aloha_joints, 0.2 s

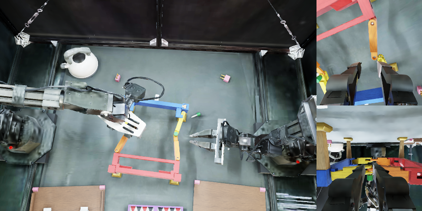R joints 7 10 78 14 -73 0, 7 -137 82, 11 96 -27, -99 12 1, 11. L joints 3 3 14 -2 66 -61, 7 86 154, -1 -13 -99, 45 89 -12, 28. Camera -184 -12 924, 35 0 -94, 4 -100 1
[0.052, 0.056, 0.238, -0.030, 1.146, -1.056, 0.43, 0.114, 0.167, 1.355, 0.250, -1.270, 0.008, 0.17]

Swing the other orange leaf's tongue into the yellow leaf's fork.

[0.040, 0.126, 0.212, -0.053, 1.224, -1.100, 0.44, 0.114, 0.167, 1.355, 0.250, -1.270, 0.008, 0.17]
